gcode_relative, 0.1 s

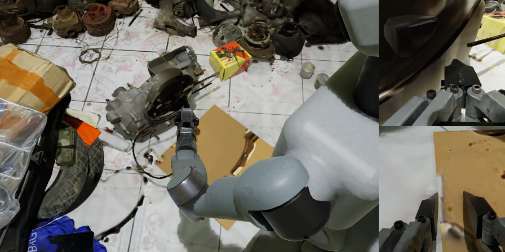R 150 -6 12, 5 78 -63, 100 -2 6, 30. L 567 -108 95, 70 -70 -18, -71 -71 0, 0. Camera -45 481 1321, 37 -36 -86, -70 -71 0

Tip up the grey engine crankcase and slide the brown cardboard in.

T1 G91 G1 X0.0 Y0.0 Z0.0 A0.0 B0.0 C0.0 S30.4
T2 G91 G1 X0.5 Y0.1 Z-0.1
